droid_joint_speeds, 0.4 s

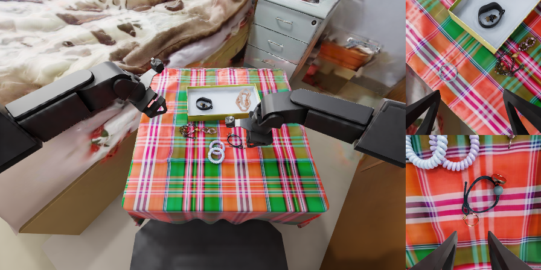R joints -48 34 76 -84 -46 33 66, 505 -133 39, 2 12 -99, 100 -9 1, 39. L joints 44 -41 -60 90 56 -4 -58, 594 175 123, 34 -32 -89, -70 -71 -1, 82. Torso joints 160. Base. Camera 217 25 568, 50 0 -86, 0 -100 0

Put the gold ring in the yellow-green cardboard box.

[0.00, -0.03, 0.02, 0.07, 0.06, 0.00, -0.06, 0.62, 0.00, 0.00, 0.00, 0.00, 0.00, 0.00, 0.00, 0.18, 0.000, 0.000, 0.000, 0.000]
